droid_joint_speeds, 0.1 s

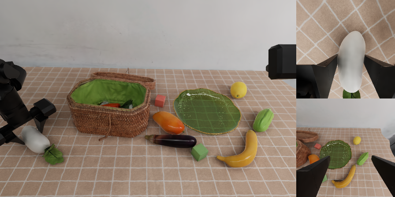R joints 1 70 78 -47 0 -1, 347 -296 303, 78 1 -63, 2 -100 1, 86. L joints 12 115 82 -55 0 -39, 368 381 33, 4 1 -100, 78 -63 2, 48. Camera -4 34 511, 76 -3 -65, -2 -100 3

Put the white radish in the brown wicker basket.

[0.00, 0.00, 0.00, 0.00, 0.00, 0.00, 0.00, -0.02, -0.16, 0.22, -0.31, 0.02, 0.06, 0.52]
